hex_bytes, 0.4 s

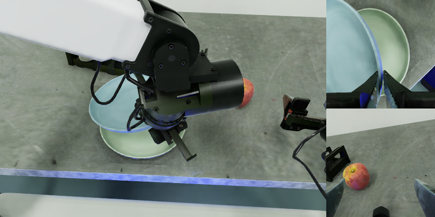R 292 346 374, -8 25 97, 98 20 3, 88. L -2 362 328, -7 85 52, 53 47 -71, 5. Camera 474, 2 70 71, 100 -2 0

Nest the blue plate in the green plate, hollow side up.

8008008008008008000008098A58E29187878D3FFF
